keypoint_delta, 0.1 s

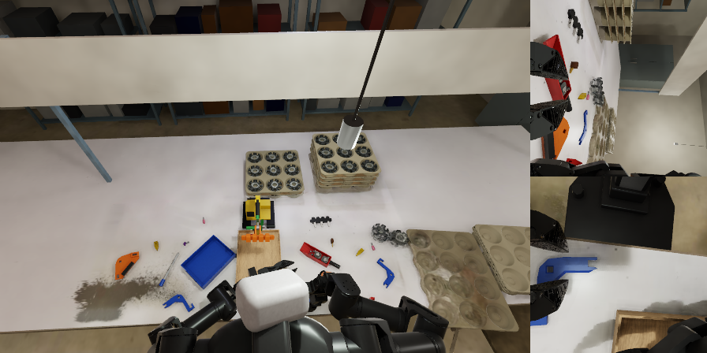R 170 1216 297, -26 96 -4, -15 0 99, 35. L 128 1150 431, 92 -2 39, 39 -4 -92, 25. Camera 1258, 0 77 64, 100 0 0

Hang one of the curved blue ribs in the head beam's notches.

R497513496502501496500500505 L500500500502500496498500505
